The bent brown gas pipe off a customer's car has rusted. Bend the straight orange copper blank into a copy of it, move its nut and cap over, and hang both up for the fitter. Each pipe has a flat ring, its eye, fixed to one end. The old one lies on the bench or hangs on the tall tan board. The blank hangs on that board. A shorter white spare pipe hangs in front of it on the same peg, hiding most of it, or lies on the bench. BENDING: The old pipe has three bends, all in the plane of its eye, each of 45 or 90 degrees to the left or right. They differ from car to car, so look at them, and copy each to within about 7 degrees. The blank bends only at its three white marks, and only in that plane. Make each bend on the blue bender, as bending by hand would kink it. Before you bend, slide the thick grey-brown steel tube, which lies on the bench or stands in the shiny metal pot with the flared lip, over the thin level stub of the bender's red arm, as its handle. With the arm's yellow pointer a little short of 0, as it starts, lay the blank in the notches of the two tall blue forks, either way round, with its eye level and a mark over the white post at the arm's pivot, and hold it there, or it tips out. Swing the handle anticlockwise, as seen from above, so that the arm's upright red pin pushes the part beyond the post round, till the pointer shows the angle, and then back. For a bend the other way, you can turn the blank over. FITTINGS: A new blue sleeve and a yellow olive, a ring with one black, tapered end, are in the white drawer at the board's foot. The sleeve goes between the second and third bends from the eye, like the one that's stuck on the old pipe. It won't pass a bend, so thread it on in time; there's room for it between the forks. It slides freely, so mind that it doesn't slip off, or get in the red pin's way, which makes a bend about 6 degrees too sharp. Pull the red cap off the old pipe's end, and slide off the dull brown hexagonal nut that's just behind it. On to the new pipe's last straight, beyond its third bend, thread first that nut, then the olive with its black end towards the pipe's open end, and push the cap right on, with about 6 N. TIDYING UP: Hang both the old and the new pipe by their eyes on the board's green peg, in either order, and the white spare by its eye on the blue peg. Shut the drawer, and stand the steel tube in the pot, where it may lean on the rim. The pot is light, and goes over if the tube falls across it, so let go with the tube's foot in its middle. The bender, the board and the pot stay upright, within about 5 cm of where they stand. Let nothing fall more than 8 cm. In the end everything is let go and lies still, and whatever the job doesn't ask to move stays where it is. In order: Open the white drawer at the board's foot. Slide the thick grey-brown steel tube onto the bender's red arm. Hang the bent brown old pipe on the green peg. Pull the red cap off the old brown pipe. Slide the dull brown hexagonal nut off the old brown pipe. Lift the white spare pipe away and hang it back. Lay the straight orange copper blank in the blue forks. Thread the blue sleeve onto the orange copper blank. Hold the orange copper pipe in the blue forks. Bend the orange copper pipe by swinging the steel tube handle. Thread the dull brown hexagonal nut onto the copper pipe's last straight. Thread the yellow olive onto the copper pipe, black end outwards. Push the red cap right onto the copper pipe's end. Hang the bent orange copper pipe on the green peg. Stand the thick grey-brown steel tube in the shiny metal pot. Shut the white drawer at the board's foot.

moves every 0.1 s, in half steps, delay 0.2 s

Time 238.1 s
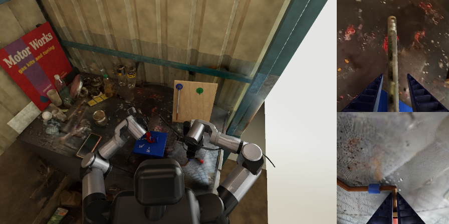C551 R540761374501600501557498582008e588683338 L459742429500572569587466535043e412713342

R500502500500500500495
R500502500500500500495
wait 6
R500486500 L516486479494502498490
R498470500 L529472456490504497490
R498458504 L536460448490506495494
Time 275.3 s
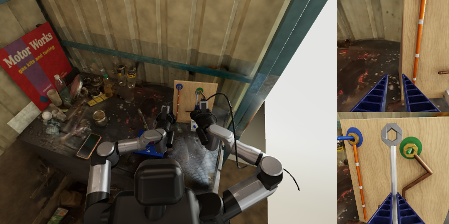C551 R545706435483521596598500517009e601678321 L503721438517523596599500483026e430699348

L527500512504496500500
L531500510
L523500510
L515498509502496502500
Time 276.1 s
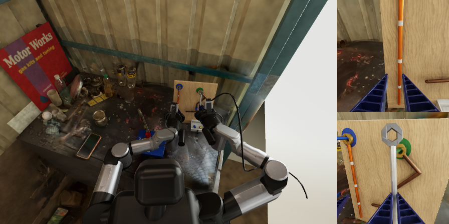C551 R549706435481521596598500520009e603677316 L513722442512522597599500488026e445700347

L512498503502498500500
L508498503
L504496502
L500494502
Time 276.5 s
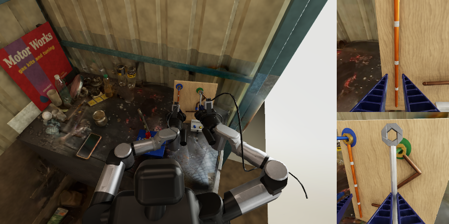C551 R549706435481521596598500520009e603677316 L515723442512521597599499488026e448700347

L502496500
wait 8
L501502512502500500494
L503504520502500500494
L501506520
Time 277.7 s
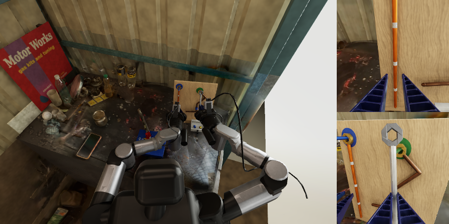C551 R549706435481521596598500520009e603677316 L516722443511521597599500489026e449700346

L499504512
L501502510
L503502510
L501502512
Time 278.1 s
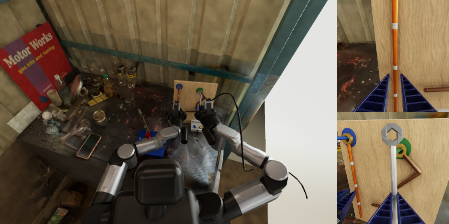C551 R549706435481521596598500520009e603677316 L516723446511520597599500489021e452701346

L499504510
L499502510e508486499
L501502510e510486499
L499498508502500502479
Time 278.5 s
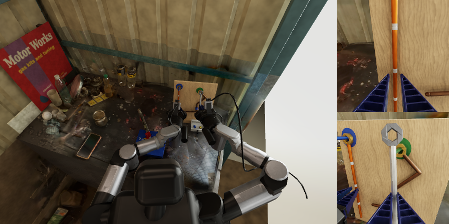C551 R549706435481521596598500520009e603677316 L517724448511520597599500489021e454701345

L500502504500500500479
L500502500500500500492
L500500500500500500494
L500500500500500500494
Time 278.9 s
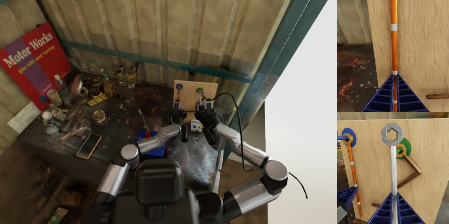C551 R549706435481521596598500520009e603677316 L517724450511520597599500489007e455699345

L500502500500500500494
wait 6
L500498496
L501496492
L500492478
L496492468
L497492462
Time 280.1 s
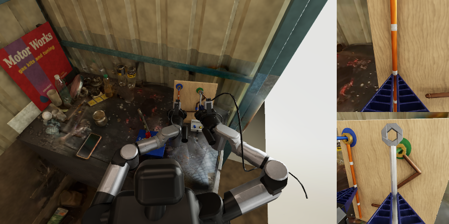C551 R549706435481521596598500520009e603677316 L517723449511520597599501489007e455699345

L495494460
L493492459498500500494
L489492461496500498494
L467486464488496495494
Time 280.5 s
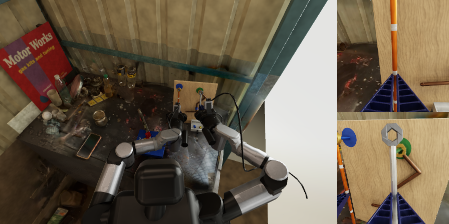C551 R549706435481521596598500520009e603677316 L516721442511520597599501489007e449698347

L446480466480492495494e449464508
L454476477484494497494e460466505
L457470479484496497494
L444476476478492494494
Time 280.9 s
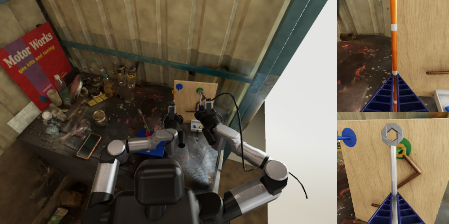C551 R549706435481521596598500520009e603677316 L508719433508529595600498493007e441693348

L437466477480490495494
R503470492500504500493 L446470476480492495494
R507442486500506500493 L445472478480492495494
R507420484502506500493 L443472478480492495494
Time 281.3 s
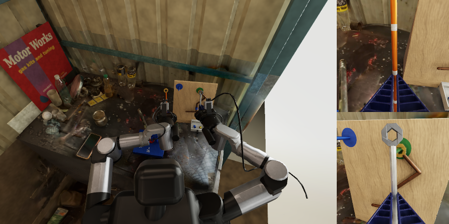C551 R549706435481521596598500520009e603677316 L499715429504541591600495498007e434688349

R503444490 L461478485486496497494
R501442490502506500493 L461482485486494497494
R503436486500510500493 L451490478482492495494
R501418484504508498493 L441484480480492495494
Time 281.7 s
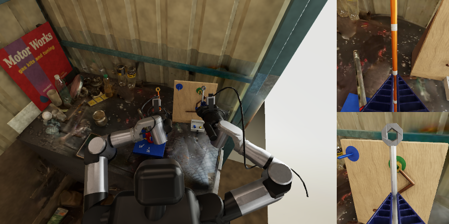C551 R550695432484522596599501516009e603672314 L488711425501553585600492503007e427683348

R499442490 L459490485486494497494
R493452491502508500493 L457506483484492497494
R486452493500512500493 L448522472478492494494
R476446492502510500493 L440524474478490494494e457486489
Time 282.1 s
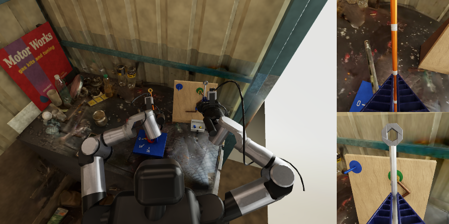C551 R551682430491522597600500509009e602669314 L478710420498565576599491510007e421680347

R466486502502510500493 L463524461478492498494e473478490
R451526511502508502493 L479520452478494500494
R441546512500506500493e465532566 L486518447478496500494
R449548510498506500493e463536562 L487514453478494500494
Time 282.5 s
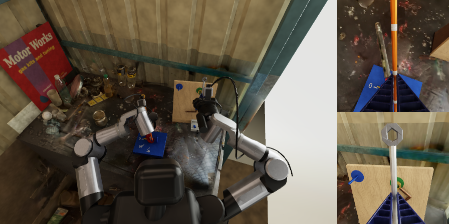C551 R546677430499521598600500501009e597670322 L470715413496577564598491518007e416678345

R445550510498504502493 L495512456478494500494e503468492
R449548510500506500493 L501512456480494501494e505462490
R465536508 L494504473488494501494
R468536506500504500493 L495508482486494499493
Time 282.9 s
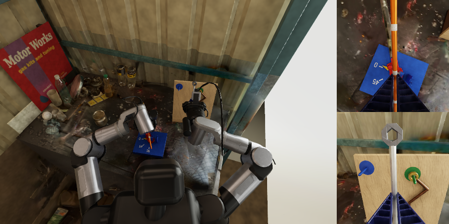C551 R535687432503521598600501497009e590676334 L469719402494586550597494522007e416675344

R463542507500506500493 L495512484480492499493
R449558506498506500493 L499514482478492498493e518476497
R470536506 L499508488486494499493e511470493
R468538506500504500493 L492506493488492499493
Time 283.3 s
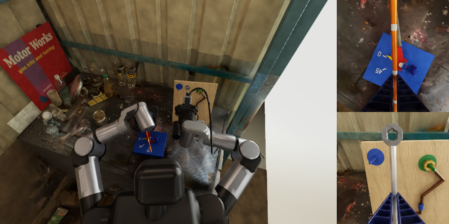C551 R526696433507522597600500493009e582680342 L468722397492592538596497527007e418673344

R467536510 L495512490482492497493
R461544507498504498493 L497514490482492497493
R477530506e467528520 L497514492486492497493e512488497
R486514503e483520509 L498508494492496499493e506480494
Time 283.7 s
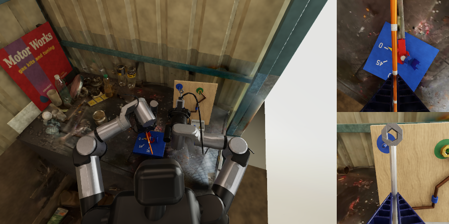C551 R519704435509522597600500491009e574685348 L468724395492596527595499532007e421670344

R497510512 L494508496488492497493
R499506520 L495516488480488493493
R497510518 L495520486480488495493
R499504510 L497516488484490495493
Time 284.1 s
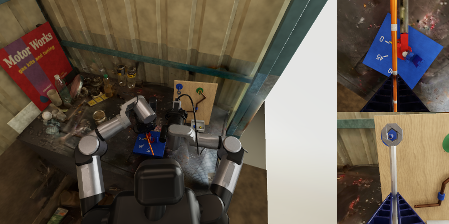C551 R516707437511522597599500489009e570689350 L467726393493598517593500537007e423668344

L499514490488492493493e502494498
L499512492490492493493e498492496
L494508498492492497493
L496508494490492495493
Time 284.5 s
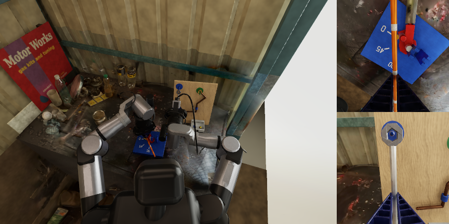C551 R516709438511522597599500489009e569689350 L467730390497600506590500543007e424670344

L499510492490494495493
L498508496494496498493
L500504496
Le498492498
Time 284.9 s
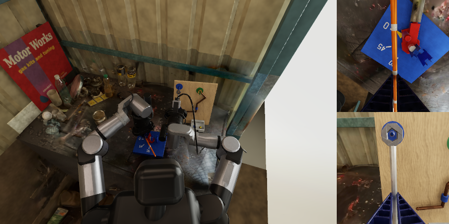C551 R516708439511522597599500489009e569689350 L467731390499600501588500547007e424670344

hold
L496498502
hold
hold
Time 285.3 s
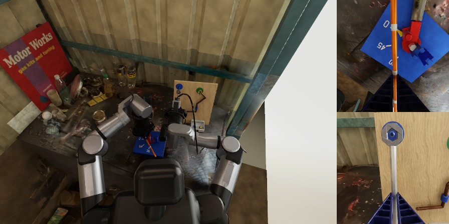C551 R516708439511522597599500489009e569689350 L467732389499600500588501548007e425670344

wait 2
R502500504500502500493
R501502510
R501502510500502500493
R501502510
R499502512
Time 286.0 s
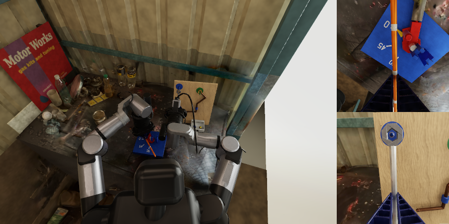C551 R516709440512522597599500488009e568690351 L467731389499600500588500548007e424669344

R501504512
R501504510
R501504510
R501504510
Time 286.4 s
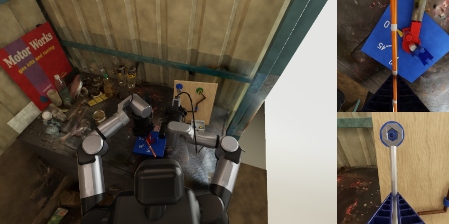C551 R516709442512522597599500488009e567690351 L467731389499600500588500548007e424669344

R501504510
R501506512
R501506510
R503506510
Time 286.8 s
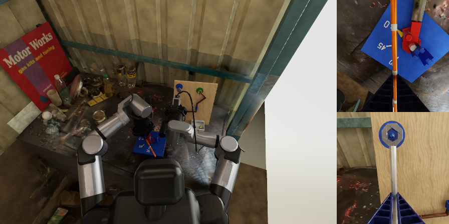C551 R516709444512522597599500488009e567690351 L467731389499600500588500548007e424669344

R501504512
R501504510
R501504510
R501504512
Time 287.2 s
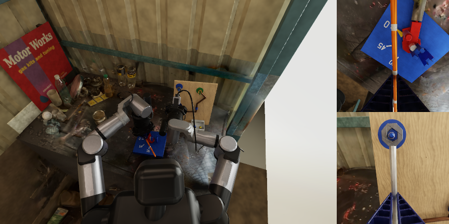C551 R517710446512522597599500488009e566690351 L467731389499600500588500548007e424669344

R501504512
R501506510
R501506510
R501504508
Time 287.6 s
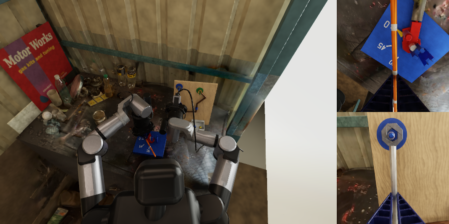C551 R517710449512522597599500488009e566691352 L467731389499600500588500548007e424669344

R501506508
R499508508
R500506504
R502504500
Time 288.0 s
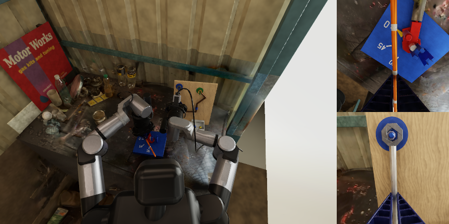C551 R517711451512521597599500488009e565691352 L467731389499600500588500548007e424669344

hold
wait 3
R500502500500502500514
R500502500500502500506
hold
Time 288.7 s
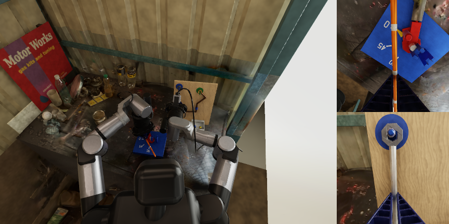C551 R517711451512522597599500487010e565691352 L467731389499600500588500548007e424669344

hold
hold
hold
hold
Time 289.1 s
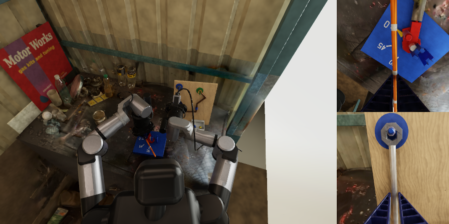C551 R517712451513522597599500487015e564692352 L467731389499600500588500548007e424669344

R500500500500500500506
R500500500500500500506
hold
hold
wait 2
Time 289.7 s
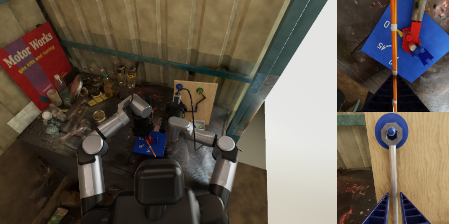C551 R517712451513522597599500487020e564692352 L467731389499600500588500548007e424669344

R500500500500500500511
R500500500500500500511
R500500500500500500506
hold
hold
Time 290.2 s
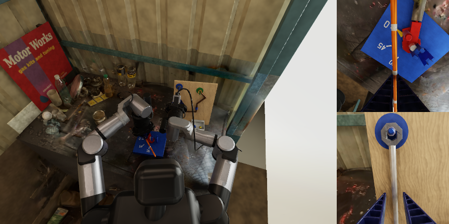C551 R517712451513522597599500487030e564692352 L467731389499600500588500548007e424669344

hold
R496494470
R492490441
R489492457
R502518466492494499492
R517540461484494497492
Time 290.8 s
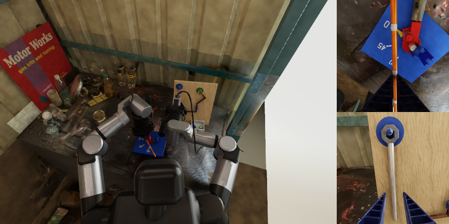C551 R517710445513521597599500486030e567691351 L467731389499600500588500548007e424669344

R525556466478492496495 L518484499
R526562478476490496500 L536470499e538478495
R531562486478492496500 L546464497e551476494
R529564484476492496500e531518482 L542486501
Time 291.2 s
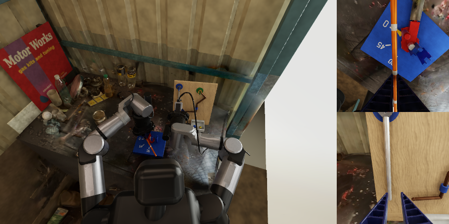C551 R520719438509533594600497491023e572691349 L469729389500600500588500548007e427669344

R531566482476492496500e531518482 L544506499
R529558486478492498500 L540514497
R533554484474490496500 L542532499
R539552483472490496500 L544550497
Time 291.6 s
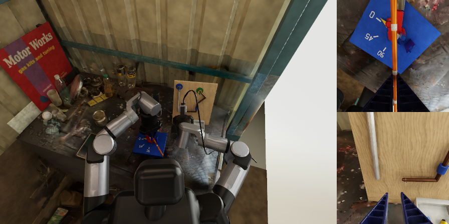C551 R525731436506546588600493497023e579693345 L477727389500600500588500547007e435667344

R531536488480494497500 L530546496
R533528486478494496500 L510522499
R537526483472490496500 L500506500
R532510494482496497500
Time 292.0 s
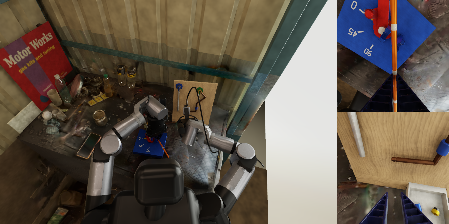C551 R532742431501563577599490507023e584691342 L485734388500600500588500547007e441670344

R525506494484496497500
R525510486480492497500
R533506490480494499500
R518502495488498499500
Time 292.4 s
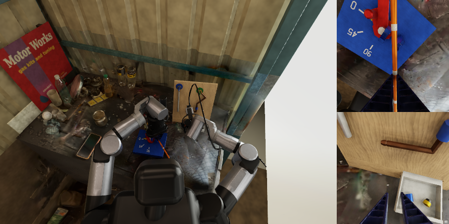C551 R538746428499575566598489514023e585689341 L486734388500600500588500548007e441670344

R514500497492498499500
R513502493490496499500
R516500495490498497500
R514500497492496497500
